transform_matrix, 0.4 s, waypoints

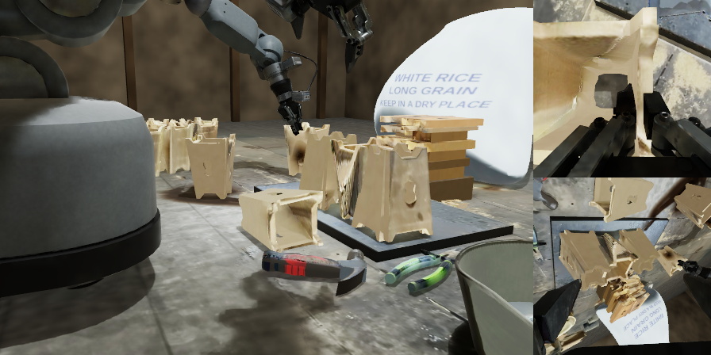R 259 -274 339, 36 62 -69, -36 78 51, 99. L 586 390 130, 24 -33 -91, -88 -47 -6, 7. Camera -80 -835 298, 40 89 -21, 91 -41 0
right matrix: -0.859 -0.362 0.363 0.259 -0.067 0.781 0.621 -0.274 -0.508 0.509 -0.694 0.339; gripper: 0.099
left matrix: 0.407 -0.883 0.235 0.586 -0.820 -0.466 -0.331 0.390 0.402 -0.058 -0.914 0.130; gripper: 0.007

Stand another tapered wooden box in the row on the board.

right matrix: -0.859 -0.358 0.367 0.259 -0.062 0.783 0.618 -0.273 -0.509 0.508 -0.695 0.340
left matrix: 0.406 -0.880 0.247 0.589 -0.817 -0.470 -0.333 0.388 0.409 -0.067 -0.910 0.163; gripper: 0.000
